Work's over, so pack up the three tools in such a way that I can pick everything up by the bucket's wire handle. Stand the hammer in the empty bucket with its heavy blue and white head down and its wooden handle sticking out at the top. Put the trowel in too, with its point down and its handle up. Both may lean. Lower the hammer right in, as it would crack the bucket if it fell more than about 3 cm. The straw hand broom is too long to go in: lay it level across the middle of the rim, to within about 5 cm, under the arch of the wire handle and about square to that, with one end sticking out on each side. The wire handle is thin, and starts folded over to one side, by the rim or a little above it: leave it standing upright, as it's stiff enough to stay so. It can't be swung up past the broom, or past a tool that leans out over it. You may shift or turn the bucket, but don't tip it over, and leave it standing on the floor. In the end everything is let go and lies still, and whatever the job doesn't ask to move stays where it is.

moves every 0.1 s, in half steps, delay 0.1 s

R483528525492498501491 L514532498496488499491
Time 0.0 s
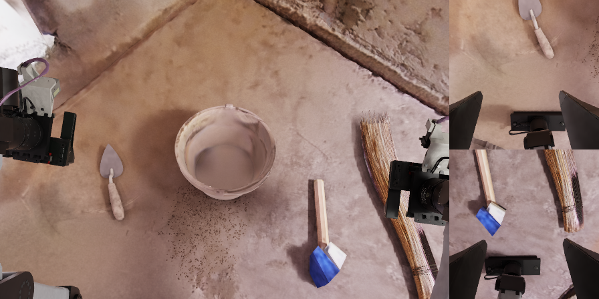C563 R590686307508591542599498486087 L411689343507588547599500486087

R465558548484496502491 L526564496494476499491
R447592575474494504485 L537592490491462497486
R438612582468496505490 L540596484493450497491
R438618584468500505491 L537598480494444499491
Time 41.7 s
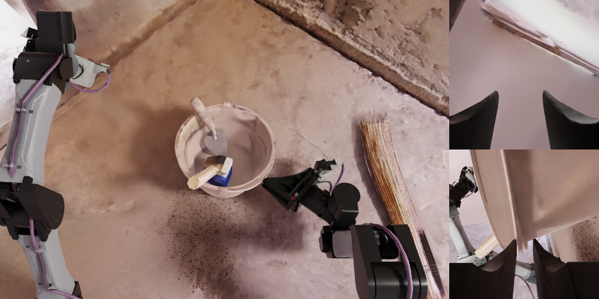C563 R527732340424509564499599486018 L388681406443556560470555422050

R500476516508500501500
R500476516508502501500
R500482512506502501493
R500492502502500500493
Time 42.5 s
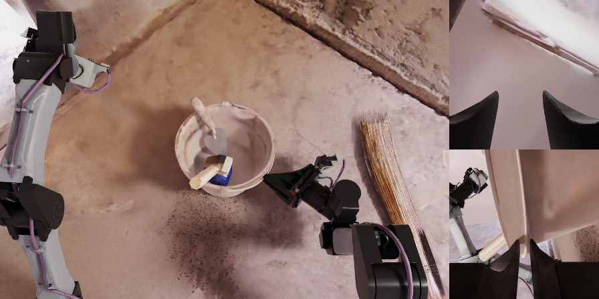C563 R528730342424507565499599488011 L388681406443556560470555422050

R500496500502500500489
R500498500502500500489
hold
hold
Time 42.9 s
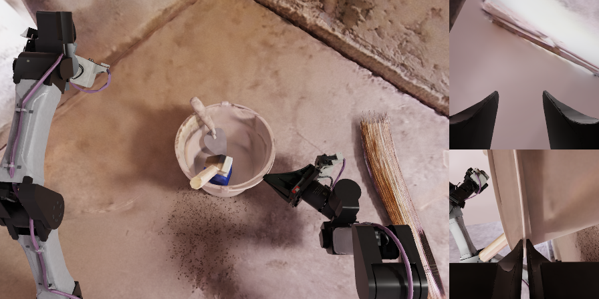C563 R528730343424507565499599489003 L388681406443556560470555422050

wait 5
R499498496500500500514
R501498496500500500506
R501492496
R501488496
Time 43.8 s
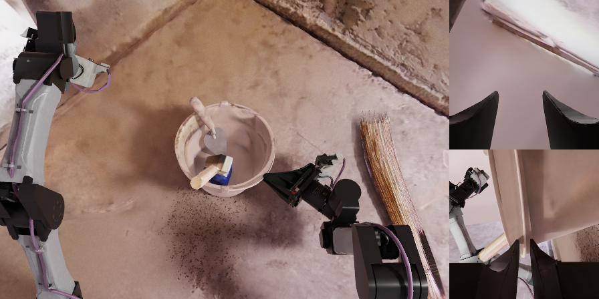C563 R528729343424506565499599489010 L388681406443556560470555422050

R503486495
R503482495
R503480495
R503480495
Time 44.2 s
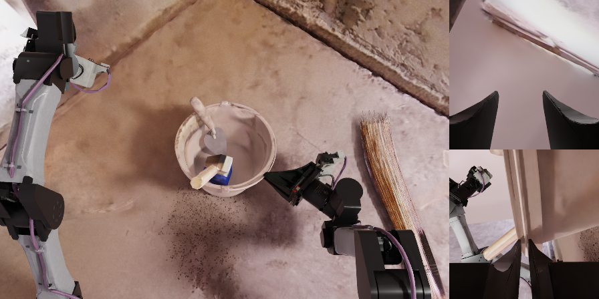C563 R528726342424506565499600490008 L388681406443556560470555422050

R503480495
R504478497
R502478500
R502478502
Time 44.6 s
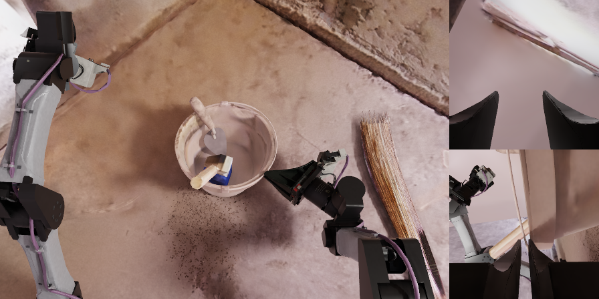C563 R528722342425506565499599489008 L388681406443556560470555422050

R501480504
R501480504
R499484506
R499486506
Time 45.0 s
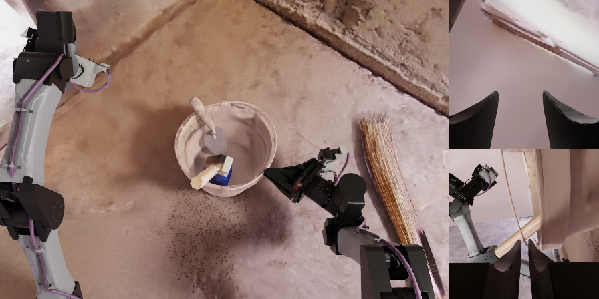C563 R527719342424506565499599490008 L388681406443556560470555422050

R501492506
R503498506
R503500506
R503500506
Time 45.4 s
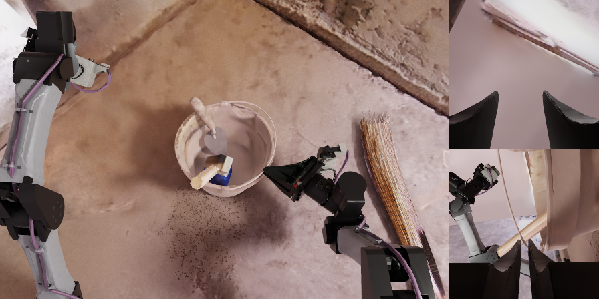C563 R527718342424506565499600490008 L388681406443556560470555422050

R505500503
R504500501
hold
hold
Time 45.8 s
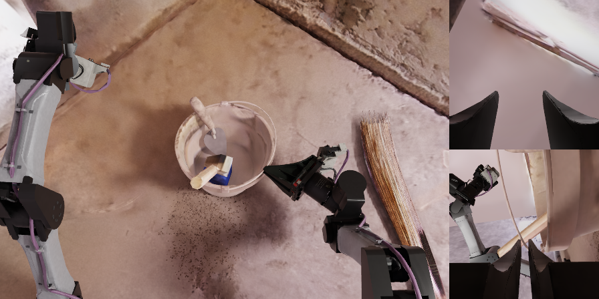C563 R527718343424506565499599489008 L388681406443556560470555422050

R501496504502500498505
R497492509505500495505
R494486511511500490509
R492484511512498488506
